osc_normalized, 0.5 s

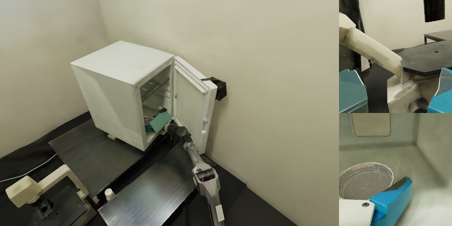R 674 -503 255, 97 -1 -25, -1 -100 -2, 128. L 509 233 210, 100 -9 3, -8 -98 -15, 143. Camera 34 5 1041, 50 -56 -66, -76 -65 -1

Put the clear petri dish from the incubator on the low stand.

[-0.004, 0.002, 0.021, 0.015, -0.013, 0.003, -0.02, 0.000, 0.000, 0.000, 0.000, 0.000, 0.000, -1.00]
